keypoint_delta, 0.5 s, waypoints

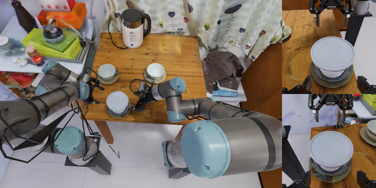R -38 861 462, -68 72 12, 17 0 98, 88. L -220 862 492, 68 72 -12, -17 0 -98, 87. Camera 981, 1 86 51, 100 -1 0

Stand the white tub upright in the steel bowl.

R510489497500500503498500495 L489485501500501497501500506
